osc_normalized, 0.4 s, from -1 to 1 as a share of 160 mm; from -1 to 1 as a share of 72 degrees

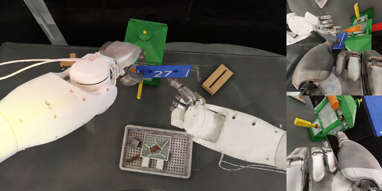R 541 -76 136, 67 72 -17, -2 25 97, 44, tips -52 -67 200, -49 -121 200, -25 -77 96, -5 -80 91, 13 -87 82. L 522 21 281, 3 -34 -94, 100 5 1, 8, tips -40 86 191, -40 102 191, -25 77 98, -4 79 93, 14 85 83. Camera 237 13 950, 30 0 -95, 1 -100 0

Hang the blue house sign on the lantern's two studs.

[-0.088, -0.118, 0.177, -0.069, -0.137, 0.133, 0.02, 0.000, 0.000, 0.000, 0.000, 0.000, 0.000, 0.000, 0.000, 0.000, 0.000, 0.000, 0.000, 0.000, 0.000, 0.000, 0.000, 0.000, 0.000, 0.000, 0.000, 0.000, 1.00, 0.000, 0.000, 0.000, 0.000, 0.000, 0.000, 0.000, 0.000, 0.000, 0.000, 0.000, 0.000, 0.000, 0.000, 0.000]
